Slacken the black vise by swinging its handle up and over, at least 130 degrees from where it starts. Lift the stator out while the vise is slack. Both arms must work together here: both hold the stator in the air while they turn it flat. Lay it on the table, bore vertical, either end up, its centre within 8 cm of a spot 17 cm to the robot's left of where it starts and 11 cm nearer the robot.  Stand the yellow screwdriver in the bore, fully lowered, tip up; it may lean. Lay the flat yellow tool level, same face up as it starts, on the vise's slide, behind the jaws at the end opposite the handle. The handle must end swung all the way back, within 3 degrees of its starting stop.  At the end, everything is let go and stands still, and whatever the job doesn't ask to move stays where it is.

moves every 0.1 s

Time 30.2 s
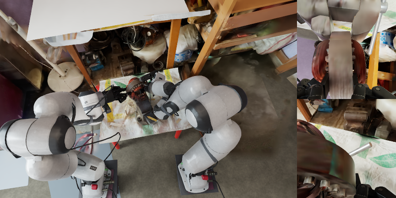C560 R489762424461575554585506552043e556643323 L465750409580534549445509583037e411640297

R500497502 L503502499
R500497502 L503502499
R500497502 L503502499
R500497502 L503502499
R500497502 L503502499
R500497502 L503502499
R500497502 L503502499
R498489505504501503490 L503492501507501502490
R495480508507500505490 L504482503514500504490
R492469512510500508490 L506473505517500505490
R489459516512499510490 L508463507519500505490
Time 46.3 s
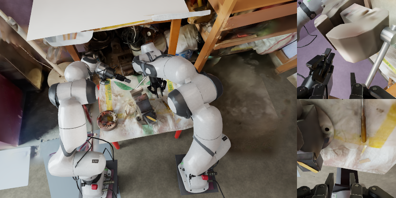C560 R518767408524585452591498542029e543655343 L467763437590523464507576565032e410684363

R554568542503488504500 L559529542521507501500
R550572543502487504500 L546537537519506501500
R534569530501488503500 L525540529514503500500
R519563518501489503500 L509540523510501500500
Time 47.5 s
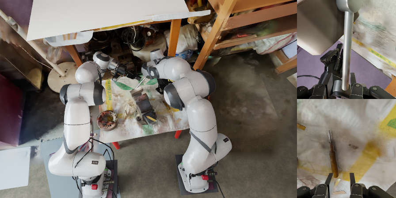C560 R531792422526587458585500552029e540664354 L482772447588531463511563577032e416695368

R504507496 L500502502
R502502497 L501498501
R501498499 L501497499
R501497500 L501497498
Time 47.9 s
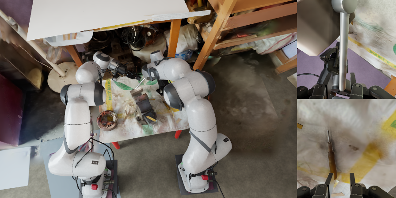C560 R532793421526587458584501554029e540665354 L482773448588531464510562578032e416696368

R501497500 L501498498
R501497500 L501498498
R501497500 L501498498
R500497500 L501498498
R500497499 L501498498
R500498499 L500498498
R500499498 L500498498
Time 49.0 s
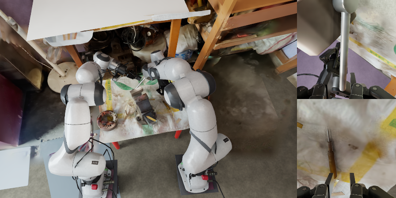C560 R532793421526587458584501554029e541664354 L482772448588531464510563577032e416696368

L500498499
hold
hold
hold
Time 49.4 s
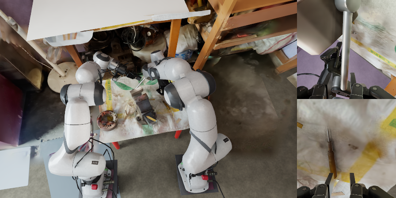C560 R532793421526587458584501554029e541664354 L482772448588531464510563577032e416695368

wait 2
L510504497499501500500
L519508494
L525510492
L527511492
L522511495
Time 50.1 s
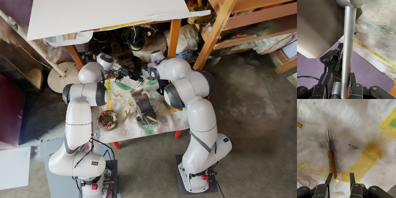C560 R532793421526587458584501554029e541664354 L488774444587530461512564576032e419695368

L516509497
L507500496503500500500
L501492493506500499500
L493483492512503496500
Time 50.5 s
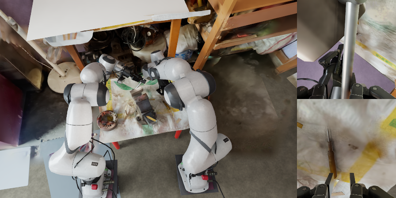C560 R532793421526587458584501554029e541664354 L491774443587530461512563576032e420694367

L488478491518505494500
L481472486522510491500
L475469482524513490500
L469470478525515487500
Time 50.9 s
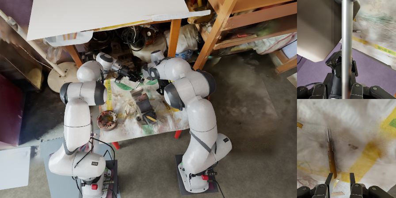C560 R532793421526587458584501554029e541664354 L486769441586532461521546586032e419688365

L465472475525515485500
R492518496500501500500 L462478472525516484500
R485535492500502500500 L461483471525516483500
R481543491 L460489471526516482500
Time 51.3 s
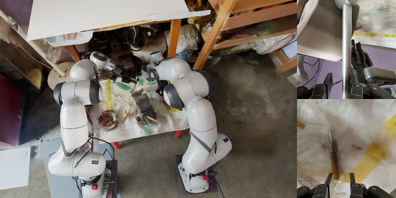C560 R530795419526587458585500553029e540665355 L476764436586530458537520591032e414684363

R480546492 L460493470527516482500
R486537497 L461499471528516481500
R492527501 L461504471530515481500
R496516504 L462509471533517483500
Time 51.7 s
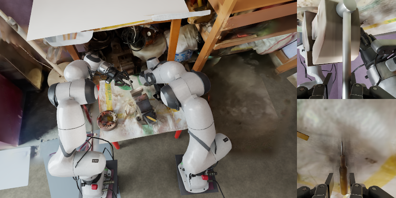C560 R527804416527586457585500553029e537669357 L465764430585527455549488586032e409682362

R497511506502502502500 L463514472535518484500
R496508506502502502500 L465521473539521485500
R497508506502502502500 L468526475542524485500
R497508505501501502470 L474533479544527484500
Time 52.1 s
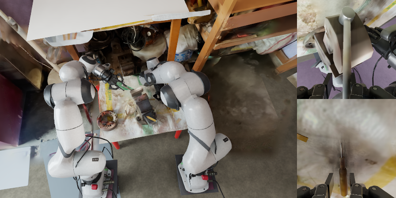C560 R526804416527586458585499553028e537669357 L454770425581533452558450565032e406681361

R497508505501501502470 L480538483545529483500
R498508504501501502473 L486541488545531482500
R499507504501501501483 L489543492545532481500
R500506503500500501487 L492545497542533481488e492520510
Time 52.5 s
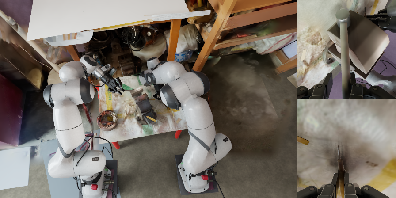C560 R526805417526587458586500552012e537669357 L450778421573542446559421518030e406681361

R500506503500500501487 L493546502539533481488e493524512
R500506503500499501487 L496545507535533481490
R500506503 L497545513533533482500
R500506503 L501544517530533483500
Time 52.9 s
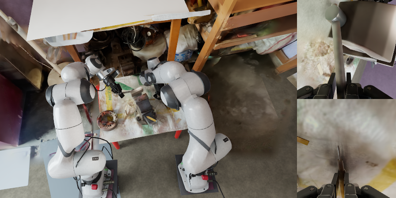C560 R526805417525587458586500551012e537669357 L450787418563549439542413474019e406685363

R500506503 L504543521528532483500
R500506503 L504540522524530484500
R500506503 L503538522521528485500
R500506503 L501535522516521488500
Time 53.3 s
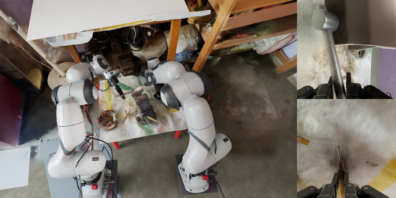C560 R526805417525587458586500551012e537669357 L452795419552553433518417448019e408692367

R500506503 L501532521512516491500
R500506503 L500528521509510494500
R500506503 L500525521507506496500
R500506503 L499520520506503497500
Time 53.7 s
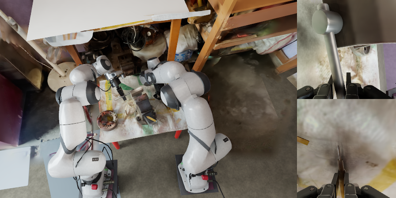C560 R526805417525587458586500551012e537669357 L452800419548554431508418443019e409697369

R500506503 L499516520505502498500
R500506503 L498513520505502499500
R500506503 L498512520505502499500
R500506503 L498511519505502499500
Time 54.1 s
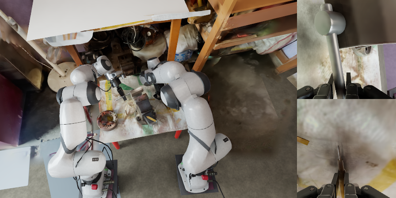C560 R526805417525587458586500551012e537669357 L453801420548553430507418443019e409699369

R500506503 L498511518505501499500
R500506503 L497510518505501499500
R500506503 L497508518505500499500
R500506503 L497506518505500499500
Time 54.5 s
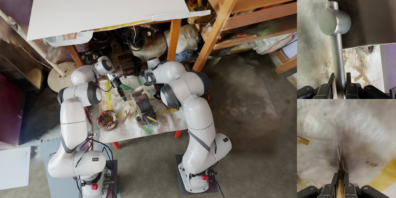C560 R526805417525587458586500551012e537669357 L453803420547554430506419442019e409701370

R500506503 L497503517505499499500
R500506503 L496499515504499500500
R500506503 L496497514504499500500
R500506503 L495496513504499500500
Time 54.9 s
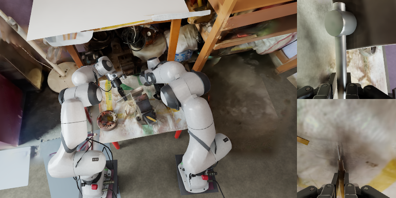C560 R526805417525587458586501551012e537669357 L453804422547554430505419441019e409703370

R500506503 L495496512503499500500
R500506503 L495496511503499500500
R500506503 L495496511503499500500
R500506503 L496497509
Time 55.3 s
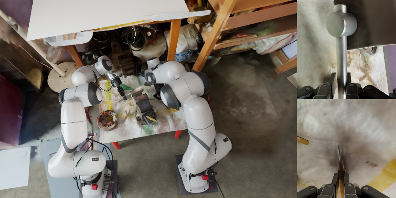C560 R526805417525587458586501551012e537669357 L453804423548554431505420440019e409703370

R500506503 L496497507
R500506503 L497498506
R500506503 L497499505
R500506503 L497499505
R500506503 L497499505
R500506503 L497499505
R500506503 L497499505
R500506503 L497499505
R500506503 L497499505
R500506503 L497499505
R500506503 L497499505
R500506501501499500514 L494493508
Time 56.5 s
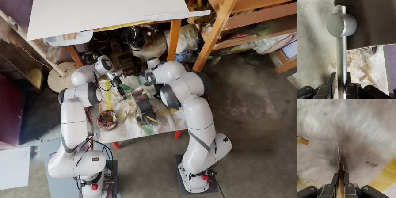C560 R526805417525587458586501551012e537669357 L453804423548555431505420440019e409703370

R499506500501499500511 L492488510502500501500
R499508500501499500511 L489484514
R500507497 L488483515
R500501496 L487483515
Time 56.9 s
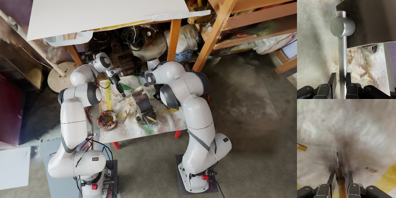C560 R526807418525588459586500552023e537670358 L450801428548558434505423437019e408704370

R500500500500500500500 L500500500500500500500
L500500500500500500500
L504501494
L504497493
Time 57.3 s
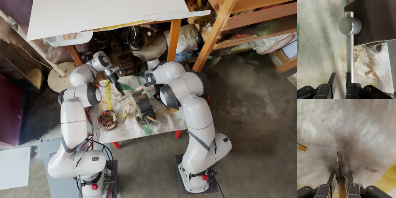C560 R526807418525588459586500552023e537670358 L448801431548559436507424435019e408706371

L504495492
L504494492
L504495491
L504495491
L504495491
L504495491
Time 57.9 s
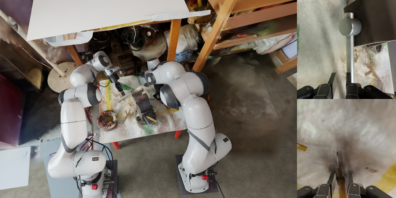C560 R526807418525588459586500552023e537670358 L449801431548559435506424435019e408706371

L503495492
L501496493
L500497495
L499497496
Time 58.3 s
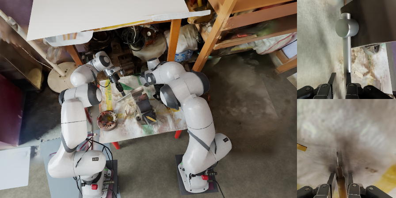C560 R526807418525588459586500552023e537670358 L450801430547559434505424436019e408705371

L499497497
L499498497
L499498499
hold
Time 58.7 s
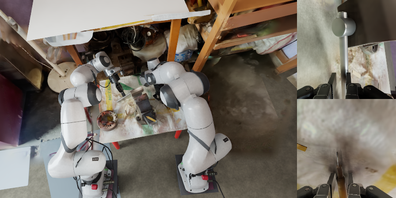C560 R526807418525588459586500552023e537670358 L450800429547558434505423436019e408704370

L499499502
L499500502
L500500502
L500501502
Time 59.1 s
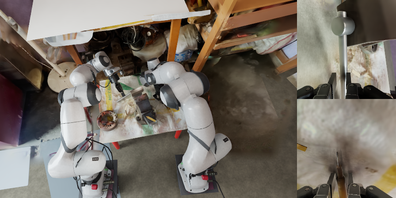C560 R526807418525588459586500552023e537670358 L449800429547558434505423436019e408704370

L501501502
L501501502
R500499500500500500476 L498497506
R500498500500500500476 L494493511
R500498499500500500479 L489477513
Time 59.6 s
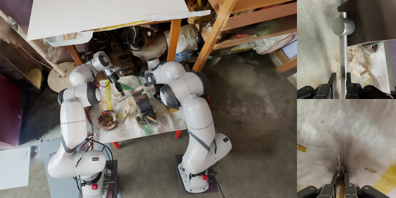C560 R526807418524588459586500551013e537670358 L449799430548558434506423436019e408703370

R500498498500500500486 L485461513
R500497498500500500486 L472460499
R500497498500500500486 L461464485
R500480498 L449472466
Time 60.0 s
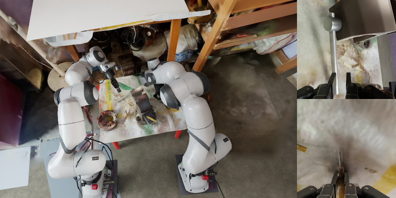C560 R526807418524588459586500551013e537670358 L441789431548559435506424435019e405698368

R500463498 L440479450
R496447494498491507490 L436482440
R493435487495483513490 L435485437
R487426473492476518490 L437485436
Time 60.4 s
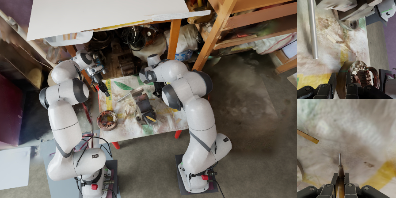C560 R523798420521590461580507559013e539665354 L421783416550557434505422437019e397684361

R482424461491473521490 L439485437501502502500
R478424452491472523490 L440485438502503502500
R477425448491471523490 L441486439502503502500
R477427446491471523490 L441486441502503502500
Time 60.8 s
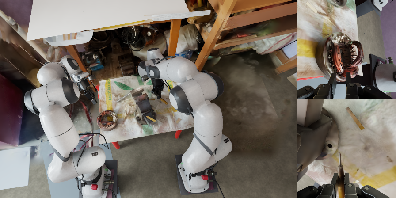C560 R514779412511591459557527577013e545655344 L402778399550556434506422438019e392671351

R478429447491470523490 L441486442502503502500
R474436448492470523490 L440487444502503502500
R471442450492470523490 L440487445502503502500
R465453452492470523490 L439487447502503502500
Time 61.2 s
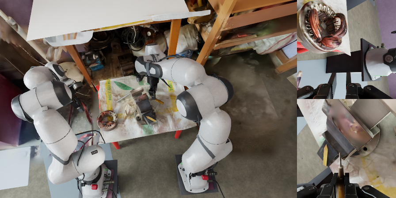C560 R503763400502589455524543587013e549649335 L383774382551556435506422437019e389663342

R461461453492470522490 L439487448502503502500
R454472455492470522490 L458491465502503502500
R449480457491470522490 L477494481501504502500
R444485459491469522490 L492498495501505502500
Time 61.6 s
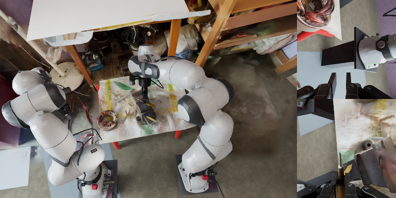C560 R488757389494586449488550586013e549648332 L371771370552557436506423436019e386659336

R441487462491469522490 L498501501500505503500
R438489465491469522490 L498502503500505503500
R436490468491469522490 L497502503500505503500
R436491470491468522490 L497501503500504503500
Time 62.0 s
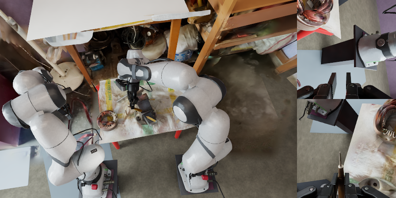C560 R468756379491581442452547574013e544650335 L371771370549557435505423436019e387659336

R436491471491468522490 L498501503500502502500
R438493476491468522490 L498500503
R439495480490468523490 L498499502
R437502489490468523490 L498499501
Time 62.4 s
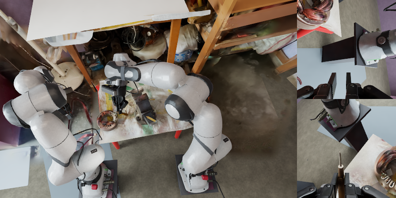C560 R449757371491575435423536553013e536658342 L371771370548558434505423436019e387659336

R434507496490468523490 L498499501
R435515506490468523490 L498499501
R437521513490468522490 L499500501
R454527516491468522490 L499500501
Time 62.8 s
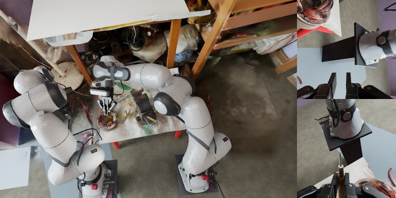C560 R430762370493568427405518526013e525674353 L371771370547558434505423436019e387659336

R468530516492468522490
R484531513494472519490
R494530510495476516490
R499517507497483509490
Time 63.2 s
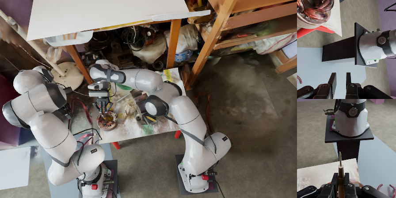C560 R423774373498562422400499502013e516695360 L370771370548559434506423436019e387659336

R502505504499489505490
R503495503500492502490
R506489501501493500490
R507488500501494499490
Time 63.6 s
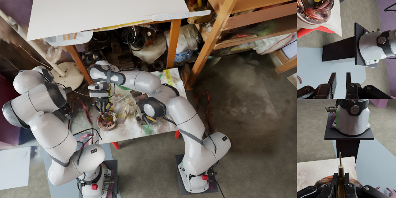C560 R422776374499561421400495498013e514702361 L370771370548559434506423436019e387659336

R508490499501494498490
R507494499501495499490
R505498499500497499490
R503501499
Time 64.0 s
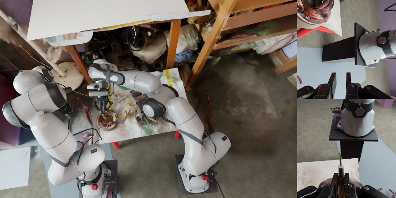C560 R423773374503562422400496494013e513702361 L370771370548559434506423436019e387659336

R502501499
hold
hold
hold
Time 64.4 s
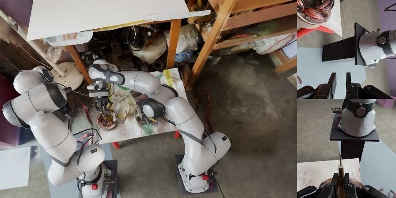C560 R423774374503562421400496493013e513703361 L370771370548558434506423436019e387659336

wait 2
R501513501
R502527501
R502538501
R500545501
R498542501
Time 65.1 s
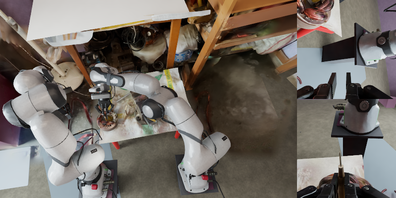C560 R425782373505560420400497492013e512707361 L370771371548558434506423436019e387659336

R497536501
R496527502502502500490
R496521502503502500490
R496516501503502500490
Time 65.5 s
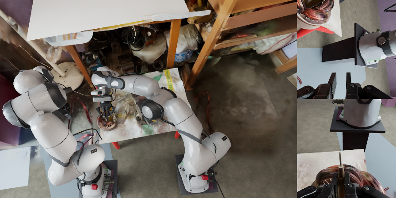C560 R425789373504560420400497493013e512710362 L370771371548558434506423436019e387659336

R497513501
R497510500
R498509499
R498508499
R498508499
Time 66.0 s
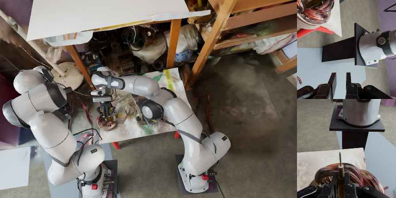C560 R425790373504560420400497493013e512710362 L370771371548558434506423436019e387659336

R498508498502501500514
R498508498502501500506
R498508498502501500506
R500506498
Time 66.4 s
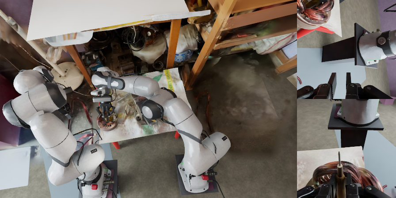C560 R424791373502561421400497494019e512710362 L370771371548558434506423436019e387659336

R501505497
R502503496
R502503497
R502503497
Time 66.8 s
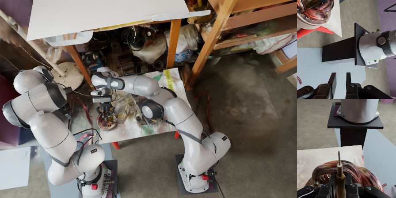C560 R424791373502562422400497495019e512709362 L370771371548558434506423436019e387659336

R502503497
R502503497
R502503497
R502503497
R502503497
R502503497
R502503497
R502503497499499500509
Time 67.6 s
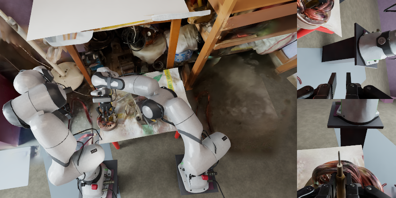C560 R424791373502562422400497495020e512709362 L370771371548558434506423436019e387659336

R502503497499499500509
R501502496499499499506
R499501496
R499501496
